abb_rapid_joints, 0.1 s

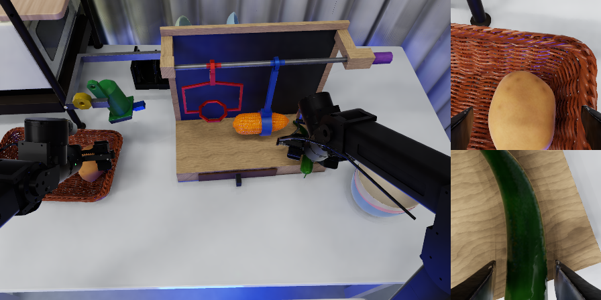R joints 15 101 70 -38 10 29, 392 -234 65, 37 -9 -92, -28 -96 -2, 39. L joints -6 78 49 -17 -9 -9, 372 287 113, 67 7 -73, 10 -99 0, 76. Camera -4 -4 699, 55 -4 -84, -3 -100 3
T_ROB_R: MoveAbsJ [14.5,101.2,70.1,-37.8,10.3,28.9], vmax, fine, tool0;
T_ROB_R: g_MoveTo 39.2;
T_ROB_L: MoveAbsJ [-6.0,78.0,48.6,-17.3,-8.6,-8.6], vmax, fine, tool0;
T_ROB_L: g_MoveTo 75.8;

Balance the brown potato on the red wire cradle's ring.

T_ROB_R: g_MoveTo 41.8;
T_ROB_L: MoveAbsJ [-8.7,78.5,48.5,-16.7,-14.9,-15.3], vmax, fine, tool0;
T_ROB_L: g_MoveTo 76.5;
